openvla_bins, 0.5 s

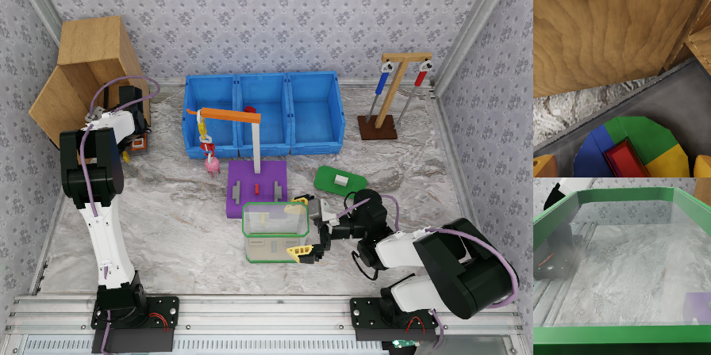R 54 120 851, -100 6 7, -2 -86 50, 93. L -457 -111 1104, -63 14 76, 36 -82 45, 68. Camera 943, 0 -49 -87

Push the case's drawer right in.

128 128 128 128 128 128 254 146 140 96 155 137 186 183
